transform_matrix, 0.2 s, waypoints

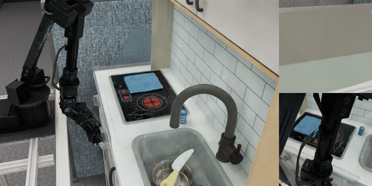R 164 -32 1, 43 16 -89, -2 98 17, 16. Camera 146 -660 553, 18 82 -54, 98 -22 0
matrix: -0.905 -0.016 0.426 0.164 0.059 0.985 0.163 -0.032 -0.422 0.173 -0.890 0.001; gripper: 0.016

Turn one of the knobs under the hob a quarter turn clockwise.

matrix: -0.906 -0.009 0.422 0.157 0.066 0.985 0.161 -0.030 -0.417 0.174 -0.892 0.006; gripper: 0.028
